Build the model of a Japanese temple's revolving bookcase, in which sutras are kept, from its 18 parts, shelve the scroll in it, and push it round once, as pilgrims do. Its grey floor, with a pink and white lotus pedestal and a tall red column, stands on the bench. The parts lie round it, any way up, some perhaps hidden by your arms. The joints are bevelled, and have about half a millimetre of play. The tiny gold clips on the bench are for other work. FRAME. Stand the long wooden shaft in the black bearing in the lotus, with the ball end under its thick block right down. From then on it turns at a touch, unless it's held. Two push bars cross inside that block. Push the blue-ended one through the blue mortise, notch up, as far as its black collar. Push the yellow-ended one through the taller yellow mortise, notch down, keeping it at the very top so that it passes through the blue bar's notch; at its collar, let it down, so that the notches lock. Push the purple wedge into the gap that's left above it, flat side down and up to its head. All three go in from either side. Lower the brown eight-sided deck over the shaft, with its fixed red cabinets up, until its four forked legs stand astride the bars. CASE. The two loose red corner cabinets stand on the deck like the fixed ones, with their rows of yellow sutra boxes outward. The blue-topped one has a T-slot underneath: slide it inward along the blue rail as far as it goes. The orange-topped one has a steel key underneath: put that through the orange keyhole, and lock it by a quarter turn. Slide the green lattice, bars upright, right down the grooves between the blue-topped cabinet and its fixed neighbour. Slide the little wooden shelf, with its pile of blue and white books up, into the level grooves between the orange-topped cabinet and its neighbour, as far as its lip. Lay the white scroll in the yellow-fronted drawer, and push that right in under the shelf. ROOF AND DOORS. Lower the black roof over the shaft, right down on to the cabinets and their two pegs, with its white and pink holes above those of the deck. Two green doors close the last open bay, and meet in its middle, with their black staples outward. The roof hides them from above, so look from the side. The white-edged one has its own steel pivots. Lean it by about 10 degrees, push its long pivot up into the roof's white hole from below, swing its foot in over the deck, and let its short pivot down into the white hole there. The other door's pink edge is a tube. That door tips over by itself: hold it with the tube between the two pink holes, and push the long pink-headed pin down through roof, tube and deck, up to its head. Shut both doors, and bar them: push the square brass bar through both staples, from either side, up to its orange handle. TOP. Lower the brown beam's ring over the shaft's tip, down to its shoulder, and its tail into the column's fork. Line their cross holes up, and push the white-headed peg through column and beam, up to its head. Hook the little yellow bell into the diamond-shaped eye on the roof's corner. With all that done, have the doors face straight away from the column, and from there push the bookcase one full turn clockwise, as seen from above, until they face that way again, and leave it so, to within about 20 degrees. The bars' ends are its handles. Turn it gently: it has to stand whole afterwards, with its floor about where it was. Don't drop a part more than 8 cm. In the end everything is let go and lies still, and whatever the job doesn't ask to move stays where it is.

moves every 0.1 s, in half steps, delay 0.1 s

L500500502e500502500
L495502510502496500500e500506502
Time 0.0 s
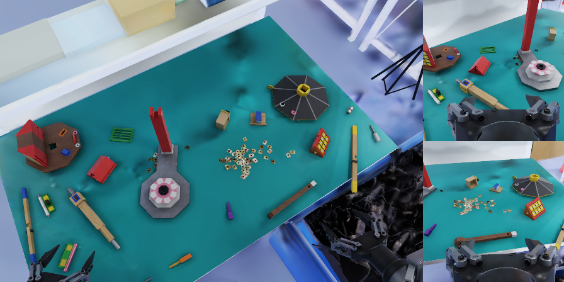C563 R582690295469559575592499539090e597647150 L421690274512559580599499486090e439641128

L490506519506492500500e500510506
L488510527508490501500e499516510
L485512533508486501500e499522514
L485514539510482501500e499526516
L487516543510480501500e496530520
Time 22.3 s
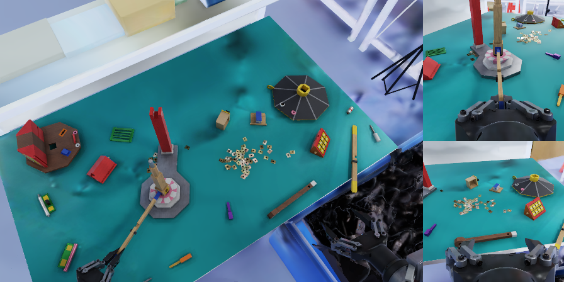C563 R582690295469559575592499539090e597647150 L443710276542551575588499452008e397622145

L491500507500506500493
L491500507502506500493
L495500510
L501500512500502500493
L507500515
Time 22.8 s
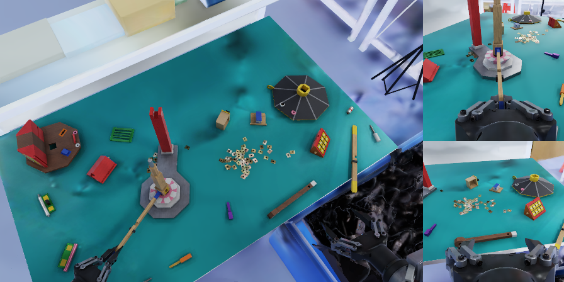C563 R582690295469559575592499539090e597647150 L442711278545550574586499448008e395622148

L509500515
L507500513
L505500508
L506500506
L505498508
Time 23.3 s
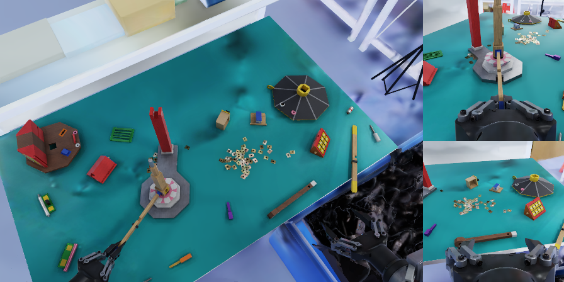C563 R582690295469559575592499539090e597647150 L443711281545550573585499448008e393624150

L505498510
L507500511
L506500506
hold
hold
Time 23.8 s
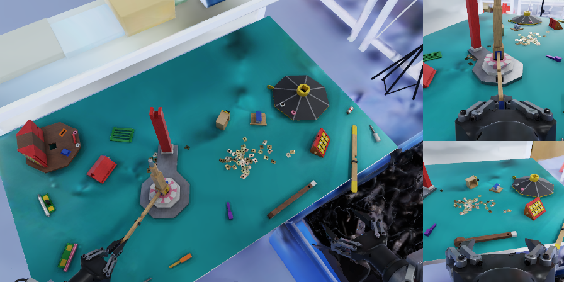C563 R582690295469559575592499539090e597647150 L444711283545550573585499448008e393626152

hold
L505498510
L511500519
L518500529
L521500534
L521498536
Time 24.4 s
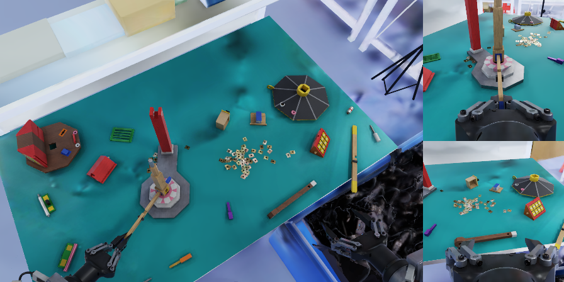C563 R582690295469559575592499539090e597647150 L447711287545551573585499448008e392629154

L521498534
L521500536
L521500536
L519500536
L520500532
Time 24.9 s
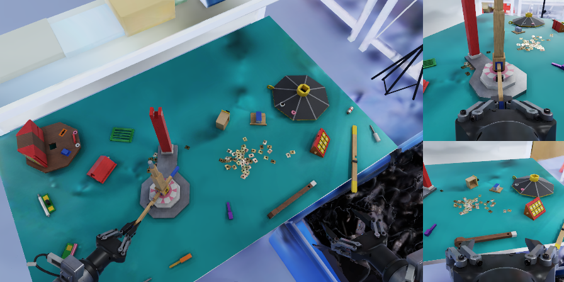C563 R582690295469559575592499539090e597647150 L452711295545551573585499448008e391636161

L512500523
L511500519
L509500517
L509500517
L505500512
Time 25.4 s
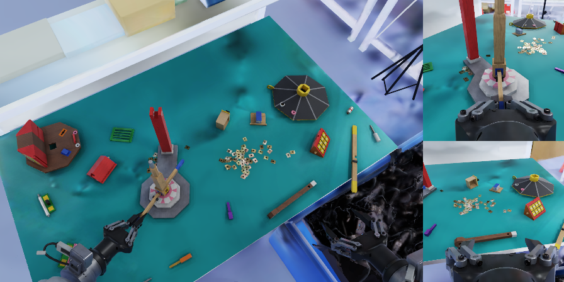C563 R582690295469559575592499539090e597647150 L456711300546551573585499448008e391642165

L505500510
L505500510
L503500508
L503500508
L505500508
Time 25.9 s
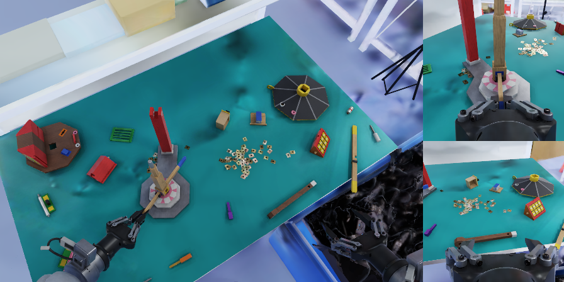C563 R582690295469559575592499539090e597647150 L457711303546551573585499448008e392644167

L503500508
L502500504
hold
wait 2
L500500502500500500514
L500500502500500500507
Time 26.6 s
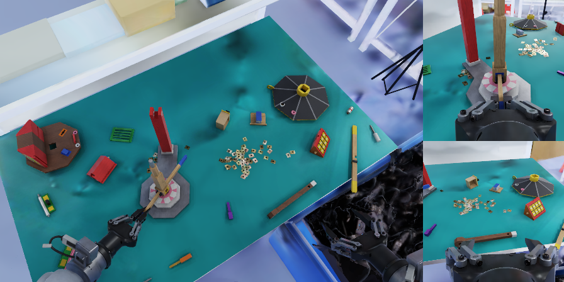C563 R582690295469559575592499539090e597647150 L457711304545551573585499448008e392645167

L500500500500500500505
hold
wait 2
L500490500
L500478500
L500446500
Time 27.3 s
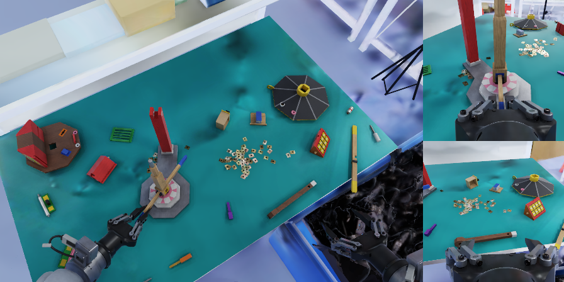C563 R582690295469559575592499539090e597647150 L457710304545551573585499448015e392645167

L500424502
L502444502
L502476502
hold
hold
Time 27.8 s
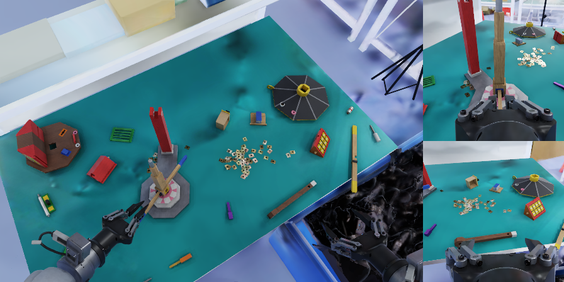C563 R582690295469559575592499539090e598647150 L457700304545551573585499448015e390641167

hold
R500500502e504500502
R500500506500500502500e516496505
R497500514500498504500e531492513
R498504520500496506500e547488520
R500504526499498508500e560482527
R504506530499498510500e570476534
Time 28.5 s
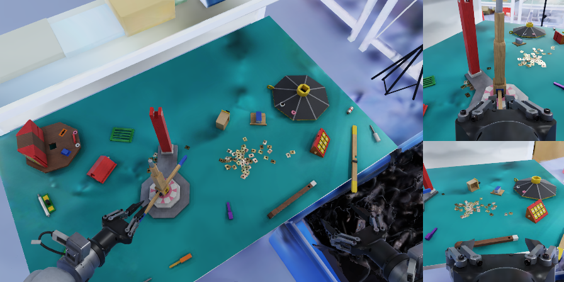C563 R581690299466557574591502540090e605645153 L457699304545551573585499448015e390641167

R503510534497498512500e579470544
R509516539493500511500e586464555
R513520543491502511500e589458565
R518524548489504509500e588452575
R524532550485506509500e587446587
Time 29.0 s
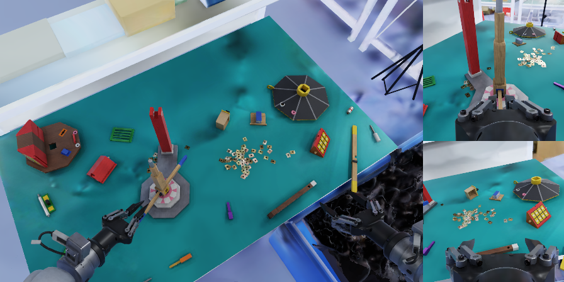C563 R583691309460556573591514539090e625636167 L457699304545551573585499448015e390641167

R530536555483510507500e583442597
R538542555482512503500e574436604
R542544555478514500500e565432612
R550546558476516498500e555430619
R554546558478518494500e542430622
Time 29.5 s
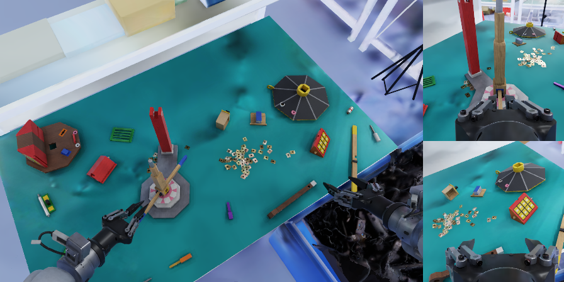C563 R591700324464565567593524526090e644621192 L457699304545551573585499448015e390641167

R560546557479522490500e529430621
R560544553477522488500e517430620
R560538551479522486500e507432619
R562530549481522484500e495436614
R559524543481522482500e488440605
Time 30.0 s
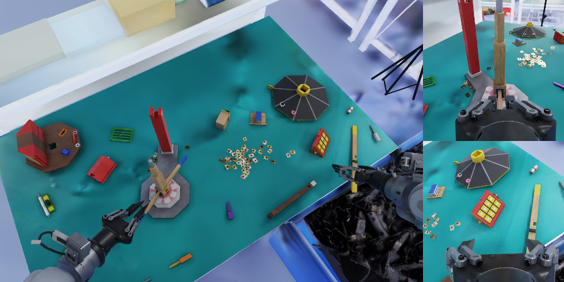C563 R605709338483579559598519503090e649604222 L457699304545551573585499448015e390641167

R555516542483520483500e480446599
R551508540487518483500e475450588
R545504534489518485500e474458576
R536502525491514485500e475466562
R530498522495510488500e478474548
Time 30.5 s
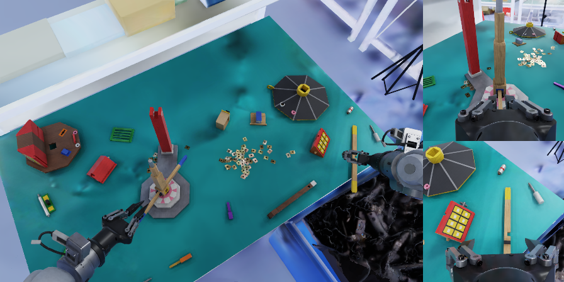C563 R616712347503587549599506484090e644592244 L457699304545551573585499448015e390641167

R521500516495508492500e483482537
R515502507496506496500e488490521
R506500504e495496510
hold
hold
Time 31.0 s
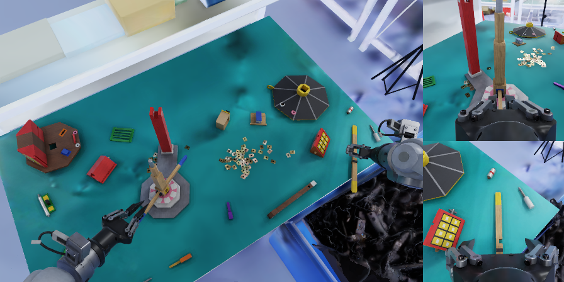C563 R620713349510588546598500479090e641588251 L457699304545551573585499448015e390641167

hold
hold
L482490478489500507485
L463480459481500513486
L461470457481502515492
L480484474489502507500
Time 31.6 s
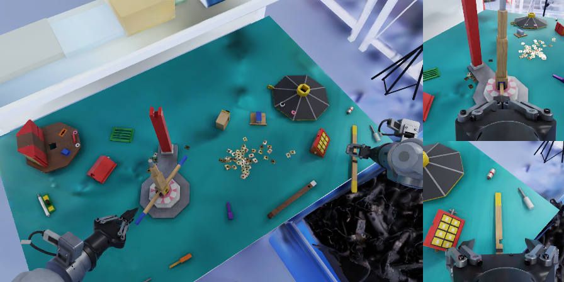C563 R620712349510588546598500479090e641588251 L452697299542560568586499448000e387634166

L487504483494502506500e479458508
L486524479492500505500e477456514
L484526479490500505500
L487522483492500503500
L487518489494502504500
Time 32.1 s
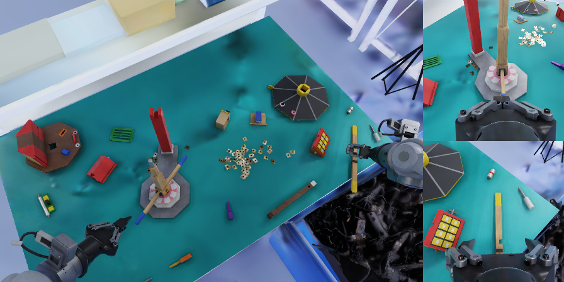C563 R620712349510588546598500479090e641588251 L449699294539567563585499448000e383625167

L489516489494502504500e483468517
L491512491e482464519
L493512491496500504500
L493512489
L493510491
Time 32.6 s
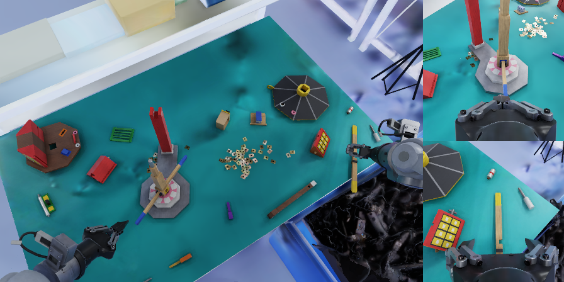C563 R620712349510588546598500479090e641588251 L446702292538570560585499447000e380620169

L495510492496500502500e489476513
L494508496e489476517
hold
hold
hold
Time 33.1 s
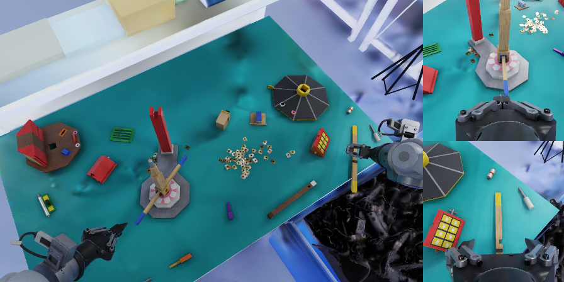C563 R620712349510588546598500479090e641588251 L445704291537572559585499447000e379617172

hold
L509516513
L516530523
L518538528
L518540528
L517524515
L518506503
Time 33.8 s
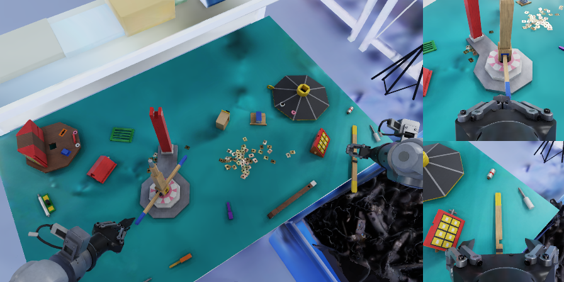C563 R620712349510588546598500479090e641588251 L449711296537572559585499448000e376620182

L519498493e497494508
L521498490e495492508
L529498484
L533496485
L547494484502504498500
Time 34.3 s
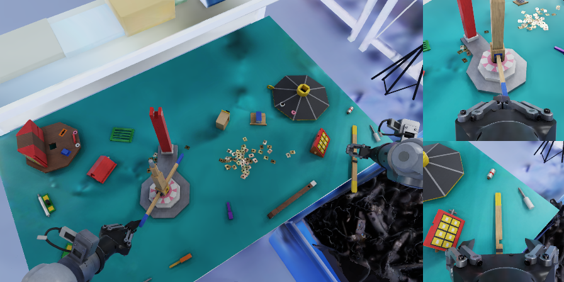C563 R620712349510588546598500479090e641588251 L454711294537572559585499448000e377623182

L553494484
L561496489
L565494495
L564492501500504498500e514550521
L560494507e510542531
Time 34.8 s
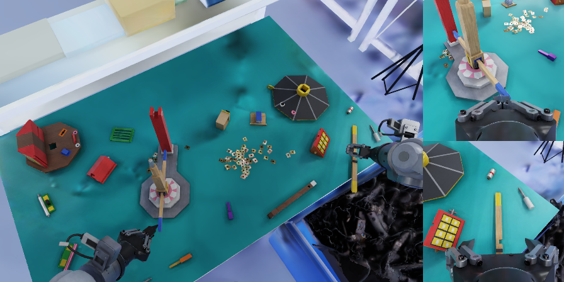C563 R620712349510588546598500479090e641588251 L467711291538572558584499446000e381634181

L553496512
L553496512
L547494518e513538533
L543494519502504498500e507526543
L535496519
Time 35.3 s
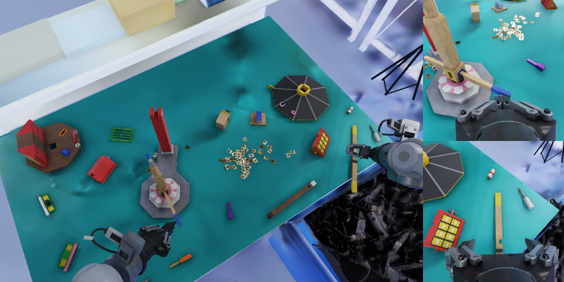C563 R620712349510588546598500479090e641588251 L478711294539572558584499445000e385645188

L530500520
L526500520
L524498520e500508546
L519498520e492496552
L515498517
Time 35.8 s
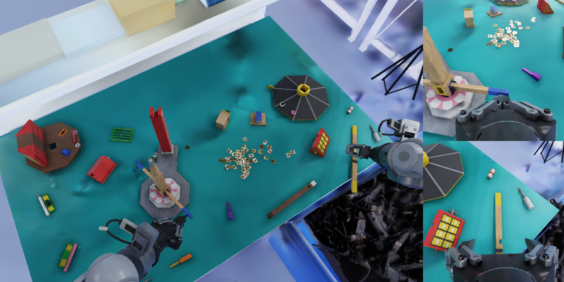C563 R620712349510588546598500479090e641588251 L485710298540571557583498444000e387650196

L513500515
L513500511e495494534
L509500511500502500500e489484537
L507500511
L502500504
